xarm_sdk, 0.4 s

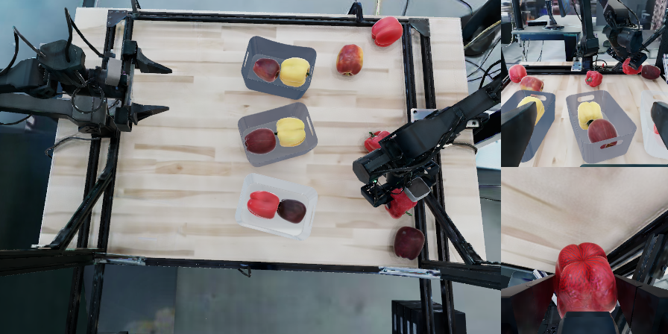R -188 -346 82, -52 -31 -80, 50 -87 1, 61. L 2 221 281, 1 -99 -17, -100 -1 0, 80. Camera -309 25 959, 21 1 -98, 3 -100 0
right.set_servo_cartesian([-188.4, -346.0, 82.0, 179.5, 36.9, 29.7])
right.set_gripper_position(644)
left.set_servo_cartesian([2.3, 221.5, 280.8, -178.4, -80.5, -91.1])
left.set_gripper_position(846)

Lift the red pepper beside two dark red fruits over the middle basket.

right.set_servo_cartesian([-188.3, -346.3, 89.2, 179.5, 37.1, 29.6])
right.set_gripper_position(208)
left.set_servo_cartesian([2.2, 221.3, 281.0, -178.9, -80.5, -90.7])
left.set_gripper_position(850)
